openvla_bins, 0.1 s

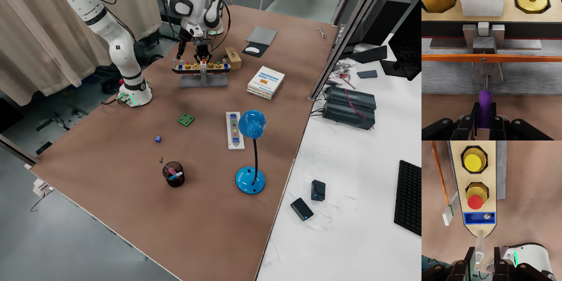R -196 -520 1168, -41 55 73, 4 81 -59, 27. L -53 -527 1372, 3 95 32, -100 4 -2, 16. Camera 849, -1 -59 -81

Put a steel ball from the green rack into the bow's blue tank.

128 128 128 128 128 128 77 128 130 126 128 128 128 0
